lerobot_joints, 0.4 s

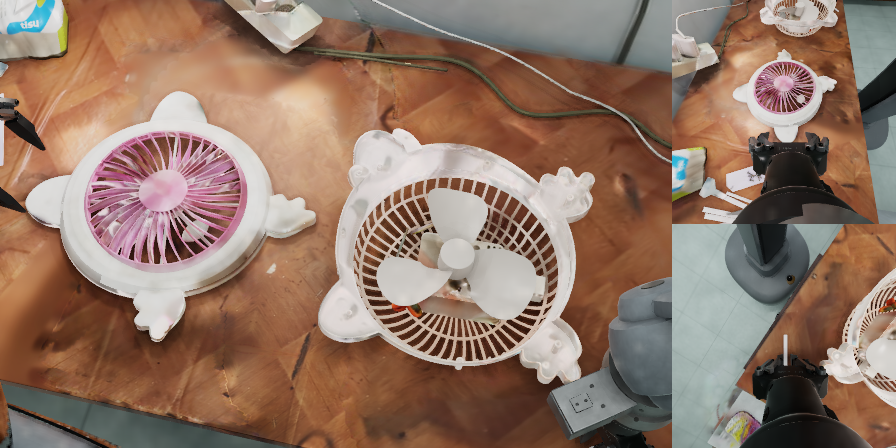R joints 43 54 -133 103 12 -3 -28, 365 -306 15, 0 0 -100, 71 70 0, 15. L joints -38 -14 115 -86 -42 3 45, 409 393 59, 13 -41 -90, -96 -29 0, 86. Camera 16 -161 986, 45 19 -87, 39 -92 0
{"right_j1.pos": 42.6, "right_j2.pos": 54.0, "right_j3.pos": -133.3, "right_j4.pos": 103.4, "right_j5.pos": 11.9, "right_j6.pos": -3.4, "right_j7.pos": -27.9, "right_grip.pos": 15, "left_j1.pos": -37.9, "left_j2.pos": -14.1, "left_j3.pos": 114.6, "left_j4.pos": -86.3, "left_j5.pos": -41.9, "left_j6.pos": 2.7, "left_j7.pos": 45.3, "left_grip.pos": 84}

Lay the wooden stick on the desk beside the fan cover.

{"right_j1.pos": 52.8, "right_j2.pos": 51.9, "right_j3.pos": -134.7, "right_j4.pos": 108.7, "right_j5.pos": 13.3, "right_j6.pos": -1.4, "right_j7.pos": -32.8, "right_grip.pos": 16, "left_j1.pos": -37.9, "left_j2.pos": -14.1, "left_j3.pos": 114.6, "left_j4.pos": -86.3, "left_j5.pos": -41.9, "left_j6.pos": 2.7, "left_j7.pos": 45.3, "left_grip.pos": 84}
